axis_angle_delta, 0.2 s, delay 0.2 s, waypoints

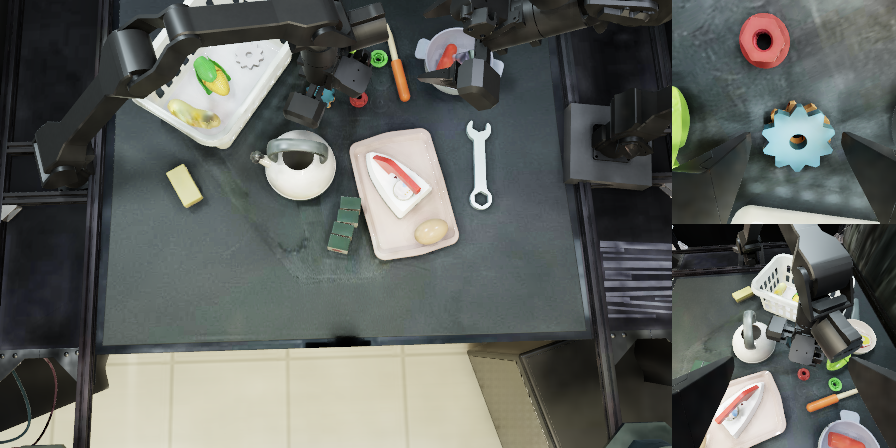R 53 -117 304, 12 76 -64, 99 -16 1, 86. L 127 30 27, 0 1 -100, -91 41 0, 66. Camera -314 19 961, 20 -1 -98, -5 -100 0

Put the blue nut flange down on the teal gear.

right position: 6.0 1.5 -6.9; rotation: -0.83 -0.42 0.37 15.7; gripper: 4.8
left position: -3.4 3.3 7.9; rotation: -0.93 -0.16 0.33 9.3; gripper: 6.7
